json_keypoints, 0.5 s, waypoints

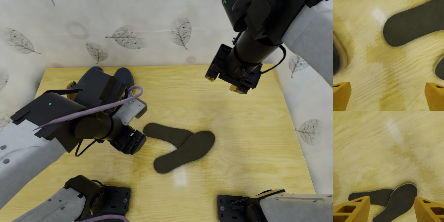R 307 -116 200, 18 7 -98, -39 -91 -14, 46. L 184 142 103, 19 -16 -97, -54 -84 4, 76. Camera 54 1 562, 41 6 -91, 7 -100 -4
{"right": {"points": [285.6, -124.5, 317.2, 319.9, -86.2, 204.0, 294.7, -146.0, 195.1]}, "left": {"points": [161.0, 161.5, 218.8, 158.0, 101.6, 104.3, 209.6, 182.3, 100.9]}}

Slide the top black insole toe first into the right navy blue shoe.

{"right": {"points": [285.7, -124.7, 317.0, 320.0, -86.5, 203.8, 294.8, -146.3, 194.9]}, "left": {"points": [78.3, 95.6, 171.5, 60.4, 27.8, 62.9, 145.0, 73.9, 62.9]}}
